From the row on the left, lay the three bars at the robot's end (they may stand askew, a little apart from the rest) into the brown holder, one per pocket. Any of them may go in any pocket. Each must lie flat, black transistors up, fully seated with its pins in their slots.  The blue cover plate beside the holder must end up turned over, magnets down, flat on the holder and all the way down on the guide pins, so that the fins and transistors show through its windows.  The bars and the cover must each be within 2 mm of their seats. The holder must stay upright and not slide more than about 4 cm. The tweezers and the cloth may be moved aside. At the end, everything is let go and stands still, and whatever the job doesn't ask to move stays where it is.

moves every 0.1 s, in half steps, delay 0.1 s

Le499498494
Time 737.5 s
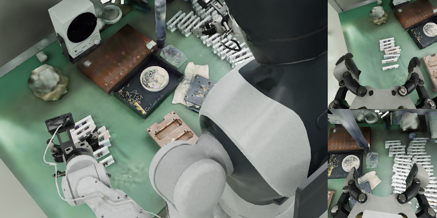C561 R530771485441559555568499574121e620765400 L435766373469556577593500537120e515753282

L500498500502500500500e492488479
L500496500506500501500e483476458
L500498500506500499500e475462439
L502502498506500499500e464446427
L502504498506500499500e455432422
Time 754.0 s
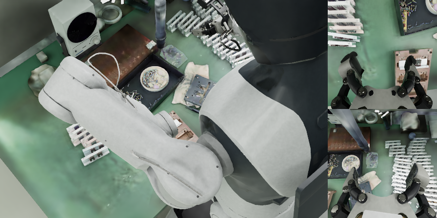C561 R530771485441559555568499574121e620765400 L476799392472584547583497555105e452677357

L448506462526502519500
L448508462528502519500e472564465
L446508462528500521500e471570454
L446510462526500521500
L448508464526500521500
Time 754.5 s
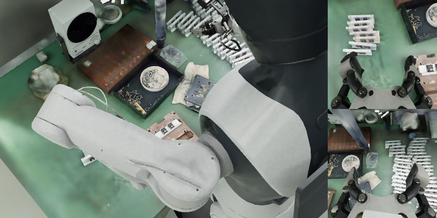C561 R530771485441559555568499574121e620765400 L463799385460561568585497552105e446692348

L446506464528500521500e478568429
L446508464530502522500e468570372
L444510463526498519505
L447512468522496517505
L460508479519500514500e504542416
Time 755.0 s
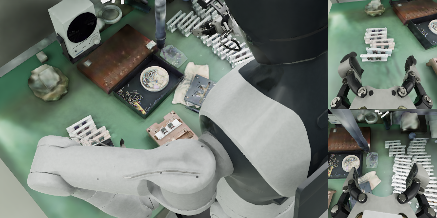C561 R530771485441559555568499574121e620765400 L451800379454534582587499549108e442708327

L476506483509498509500
L483514488504496504500
L490516497506500503500
L490516497e508524465
L492514497504500504500e509520459
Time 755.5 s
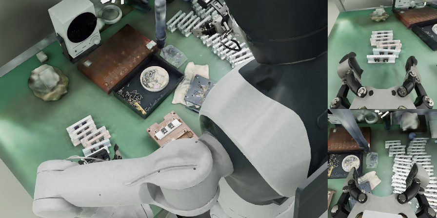C561 R530771485441559555568499574121e620765400 L447802376453524585587500549110e443715317

L487512492504496504500
L493512495
L494510497504500502500
L492510499e509518471
L494508499e508512469
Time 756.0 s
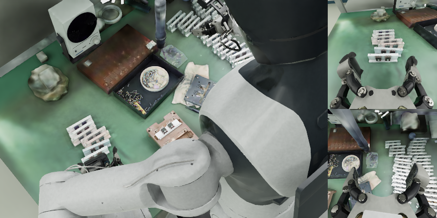C561 R530771485441559555568499574121e620765400 L445805376452521585587500549110e444718312

L491502493
hold
hold
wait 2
L493508511500500502496
L487516523
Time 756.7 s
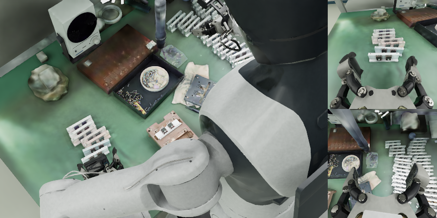C561 R530771485441559555568499574121e620765400 L444806375451520585587501550109e445720309

L489516527
L489514523e510516487
L492512517e511516477
L487510507
L493506505
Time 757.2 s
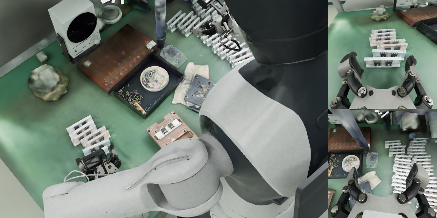C561 R530771485441559555568499574121e620765400 L442810381451520585587501549107e447723308

L498502504
L500502502500500500465e503506488
L500502502500500500465e503504488
L498502498500500500477
L500500500500500500480
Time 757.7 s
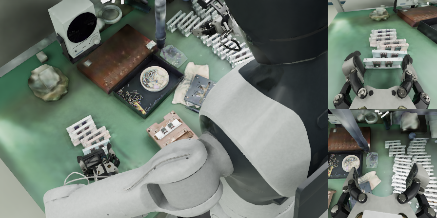C561 R530771485441559555568499574121e620765400 L441810381451520585587501549093e447724307

L500502500500500500480
L500502500500500500480
L502498496
L505494493
L507466489
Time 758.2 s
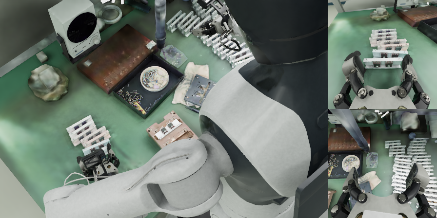C561 R530771485441559555568499574121e620765400 L441810381451520585587501550093e447723306

L511438491
L526432499491500493490e488444444
L544438505481498486490e490438445
L553456512478496481490
L562478521474498479490
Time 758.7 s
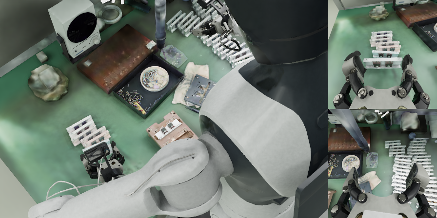C561 R530771485441559555568499574121e620765400 L448799378452533581586502551093e445712298

L564488521472498479490
L564488523472496479490
L564490523472498479490
L565488528474500479490
L563486527474498481490
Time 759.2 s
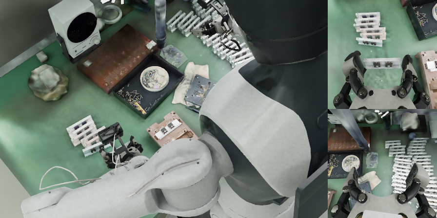C561 R530771485441559555568499574121e620765400 L464799380458564564584501554093e442707303

L563486529472498481490e479446645
L563486531470502482490e490438642
L562482535474502483490
L563486533474502481490
L561490529472500481490e518458589
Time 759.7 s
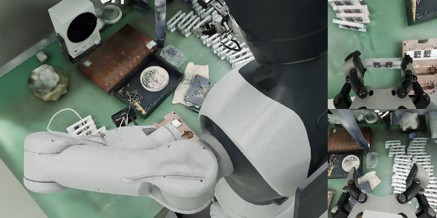C561 R530771485441559555568499574121e620765400 L480799383472587540582501557093e440697330

L557490531474498483490e524458587
L559490533476498481490
L559492531474498481490
L557494529472498481490e538466573
L559496529472498481490e544464573
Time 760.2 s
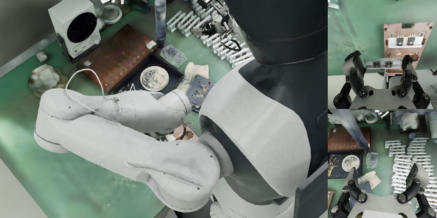C561 R530771485441559555568499574121e620765400 L496798387489599511580502559093e446690349

L551496528476498483490
L532496522487498490490
L522508517491500493490e532482540
L525520511489500491490e539482545
L515520512491500495490
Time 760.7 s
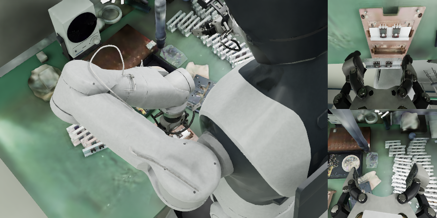C561 R530771485441559555568499574121e620765400 L507799390502600493580503560092e455685362

L513516510492500497490
L509516505e529488527
L504516502e529478525
L496508504
L500506504
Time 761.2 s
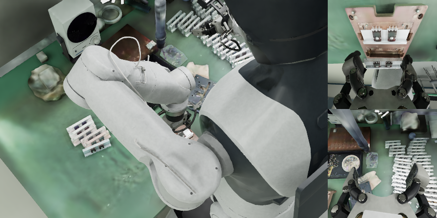C561 R530771485441559555568499574121e620765400 L509803391504599488579504561092e462682370

L502510502e522484517
L502510502e528480519
L496508504
L500506504
L504504502
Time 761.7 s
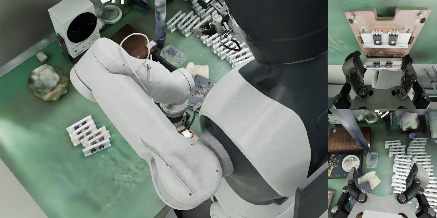C561 R530771485441559555568499574121e620765400 L509806391504599488579505561092e466680372

L504502500e517488510
L504502500e519484512
hold
hold
L506500501
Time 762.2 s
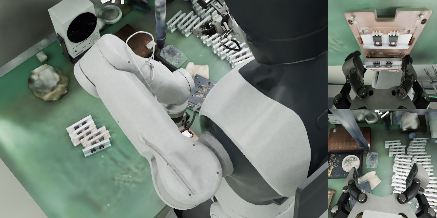C561 R530771485441559555568499574121e620765400 L509806391504599488580504560092e469679374

hold
hold
hold
hold
hold
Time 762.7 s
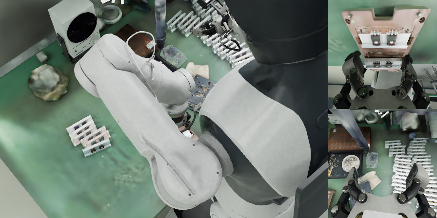C561 R530771485441559555568499574121e620765400 L509806391504599488580504560092e469679374

L500502504502500500490
L501506506504498498490
L500508504
L500508500
L500506500e509498507
L500506500e511496507
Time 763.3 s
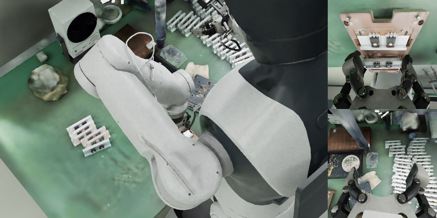C561 R530771485441559555568499574121e620765400 L510807392505599490579502561092e469679374

L500502502
L504502504
L504502504
L502504502502500498490
L504504498
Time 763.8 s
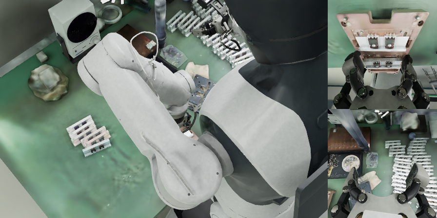C561 R530771485441559555568499574121e620765400 L510808392505599490579502561092e470679375

L504502498504500496490
L504502496
L507502495
L505500494
L504500496
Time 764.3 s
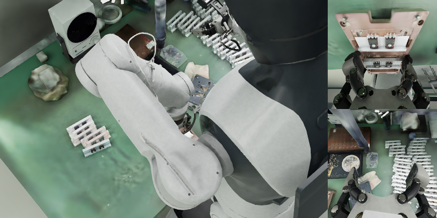C561 R530771485441559555568499574121e620765400 L510808392506600492579500561092e469679374

L504500498
hold
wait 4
L502500498500500500514
L502500498500500500514
L502500500500500500511
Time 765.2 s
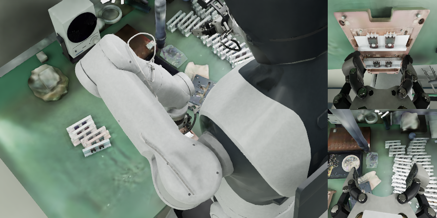C561 R530771485441559555568499574121e620765400 L511808392506599492579500561098e469679374

hold
hold
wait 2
L494474499502500502500
L490448499504502502500
L468450498517504510500
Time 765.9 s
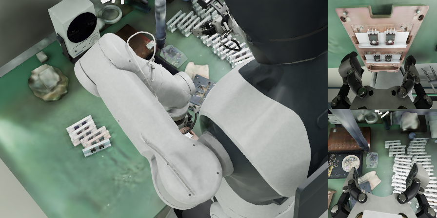C561 R530771485441559555568499574121e620765400 L510805391506600493579500561105e468677373

L448466494528504517500
L442484483530504518500
L442496483530506518500e467498468
L440500481528504519500e467510472
L444502478528504517500
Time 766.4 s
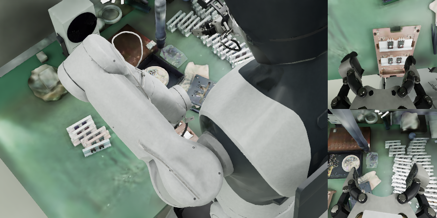C561 R530771485441559555568499574121e620765400 L496799392490598520582497557105e462670366

L444504478528504517500
L442504477528504519500
L442504477528504519500
L444506478528504517500
L442506477528504517500
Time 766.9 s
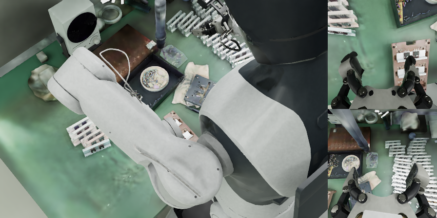C561 R530771485441559555568499574121e620765400 L481799390475584549586495552105e457677362

L440506475528502519500e471558475
L440508477528502519500e468562466
L440510477528502519500
L438508479528502519500
L438508479528504519500
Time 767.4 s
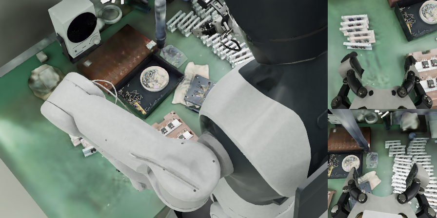C561 R530771485441559555568499574121e620765400 L466799387465561571588496547105e450691355

L438506481528504519505e466562428
L438508479528504519505e450562375
L438508481528500517500
L446508482522498515500
L459508489519500512500e493540423
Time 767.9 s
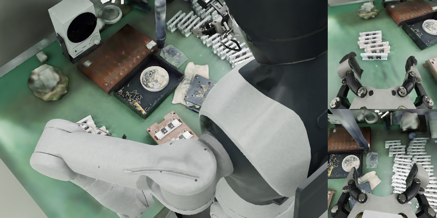C561 R530771485441559555568499574121e620765400 L452800384461533586591499542109e443706336

L475506491511498507500e495526441
L483514492506498505500
L490516499
L490518497504500502500e504522468
L494514499e503522460
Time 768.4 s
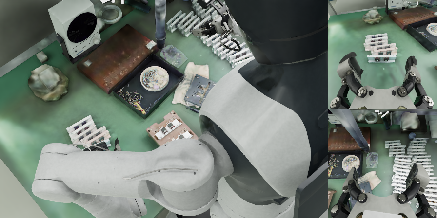C561 R530771485441559555568499574121e620765400 L447802383460524589591500541109e443712326

L489514493502498502500
L492510497504500502500
L494512499e505518472
L496512500504500502500e506520464
L491506495
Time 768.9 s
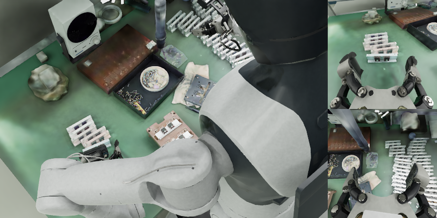C561 R530771485441559555568499574121e620765400 L445805383460520589591501541109e444717319

L496504496
L498500500
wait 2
L495508511
L491516523
L491516527
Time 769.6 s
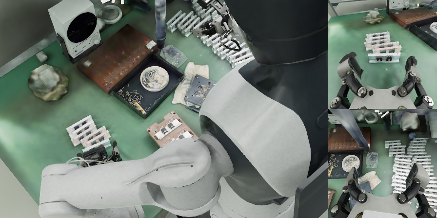C561 R530771485441559555568499574121e620765400 L444807384459519589591501542109e444719317

L493516523e506514485
L494512517e505514474
L489508507
L495506506
L500504504
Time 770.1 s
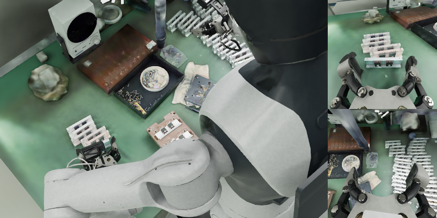C561 R530771485441559555568499574121e620765400 L442810388459519589591501541109e446722316

L500502502498502500463e502502486
L500502500498500500463e500500486
L496500498500498500474
L502500500500500498480
L502502500500500498480
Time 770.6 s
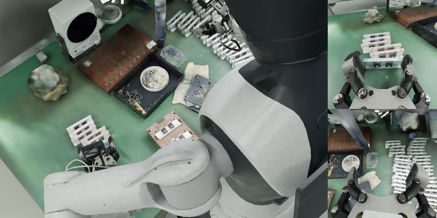C561 R530771485441559555568499574121e620765400 L442810389459520589591502541093e446722315

L502502500500500500480
L504498496
L507494491
L506466487
L504438486e484454450
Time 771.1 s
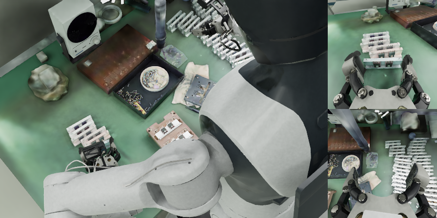C561 R530771485441559555568499574121e620765400 L443809387460520589591501541093e446721314

L500454496e491468457
L517460496493496493490
L539456492481496488490
L530460497489498491490
L540478503483498488490
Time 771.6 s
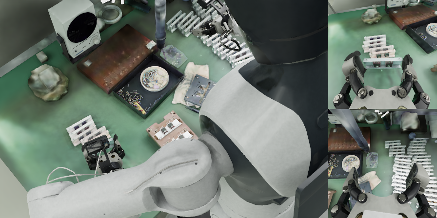C561 R530771485441559555568499574121e620765400 L448798385460530587591500542093e443711305

L557496496472494485490
R512512483495498491493 L570490500470494480490
R522524464488494483493 L572492502470496478490
R525526459486492480488 L570490504470496480490
R525524459488492481491 L570492504470496480490
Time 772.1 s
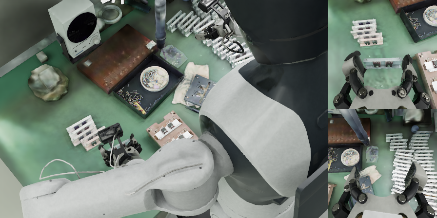C561 R534774480445567550566498575113e622765400 L463798383462558572588499547093e441705306

R527524459488492481488 L572490508472496481490
R527526457486492480492e532488522 L570490506470496480490
R527526459486492480460e537484528 L572490508470496480490
R527526459488492481460 L567488512472498485490
R527526459488492481460 L567490510472500485490
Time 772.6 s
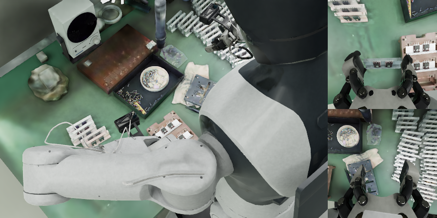C561 R541781470455581537560496580079e628762406 L482799381472584547584498554093e440701324

R527526457486492480474e561458567 L567490512472498483490
R527526459486492480486e583432604 L567492510472496483490
R532526463491490477495 L565492511474496483490
R531526461491490477500 L565494509472496483490e532470574
R529526461488490479500e531432578 L563496509470496482490e536470575
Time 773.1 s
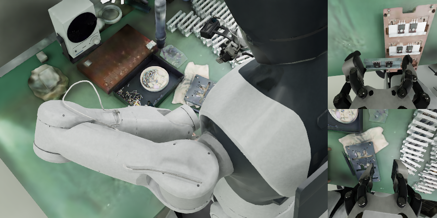C561 R548788458468592524554497584044e640751421 L501798379487597518582500557093e445695345

R530526463488492479500 L563496513472496483490
R532526465488492479500 L563498511472494483490
R529526461488492479500e502448557 L556516506474496485490e540496557
R530526463488492479500e496448554 L546534505479496488490e542502555
R530526465488492481500 L517530506491498495490
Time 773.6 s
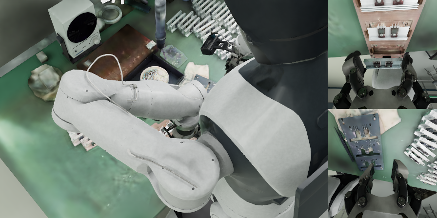C561 R556795446485598510548499588044e644737437 L518800379504600491580503560093e454692361

R528528465488492481500 L499522506
R524534468490494483500e483480528 L498516502e520482522
R518534480493496487500 L500512500e527470529
R514526487495496491500 L492506503
R505524491496498496500 L494504503
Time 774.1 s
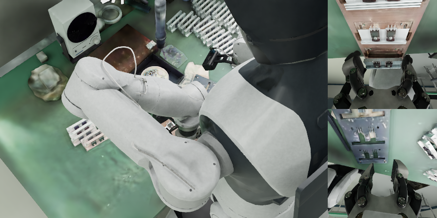C561 R562803439499600500543500590044e641732444 L519804380505599488580503560093e460689367

R503524494e490488515 L498504504e524474521
R502522496e492482519 L500504504e531466526
R506516503 L491502505
R502512502500500498500 L494502503
R502512500 L498502502e520480514
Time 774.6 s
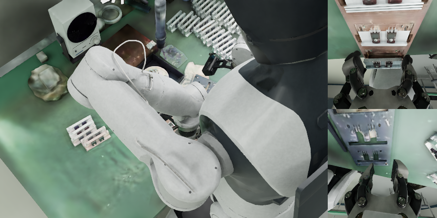C561 R562808437500600499543501591044e640731445 L519805380505599488580503560093e464685371

R500514500e490488513 L498502504e526476519
R500512498e490486515 L491502505
R504508504 L498504502
R500508504
R500506500 Le519484512
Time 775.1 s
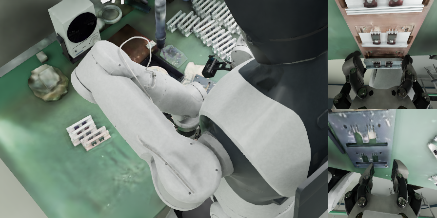C561 R563811437501600499542500591044e638729447 L519806380505599488580503560093e466683373

Re495494506 Le519484512
Re495494506
hold
hold
hold
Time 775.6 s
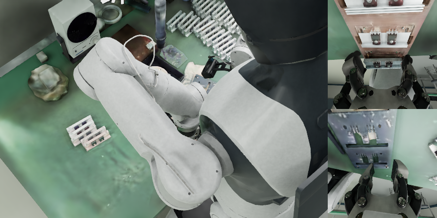C561 R562811437501600499542501591044e638729448 L519806380505599489580503560093e468681374

hold
hold
hold
L498502504
L497506508504500500490
L497508506
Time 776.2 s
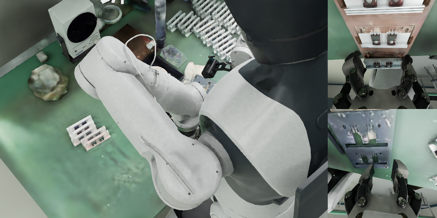C561 R562811437501600499542501591044e638729448 L518806381505599489580503561093e468681374

L500508498
L500506496
L500506500e511498507
L504504502e513496510
L506502505
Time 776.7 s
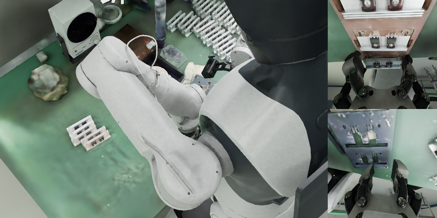C561 R562811437501600499542501591044e638729448 L519808381505599490580502561093e469681375

L504502502
L502504500
L504504496502500496490
L504502496
L505500494
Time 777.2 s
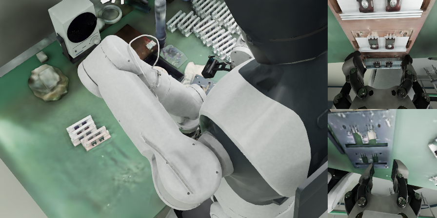C561 R562811437501600499542501591044e638729448 L519808381505599491580501561093e470681375

L505500494
L505500494
L502500496
L502500496
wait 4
R504504500 L502500500500500498514
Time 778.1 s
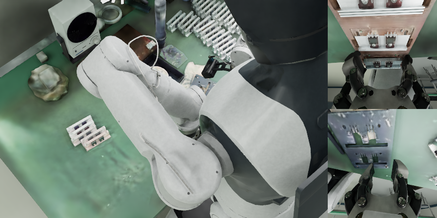C561 R562811437501600499542501591044e638729448 L519808380506599491580500561093e469682375

R506508501502500502500 L502500500500500498514
R508512499 L500494500500500500511
R508512497502500500500 L500488500
R506512497502500502500 L500484502
R508514497e506488505 L498484504
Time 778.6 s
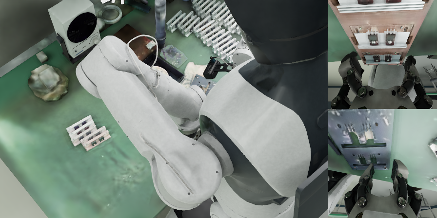C561 R563813438499600501543500590044e639728447 L520807380507599491580500561105e469681375

R506512497e499490506 L498484504
R502510502 L498486504
R498508502 L500490502
R498508498 L500490502
R498508498 L498488502
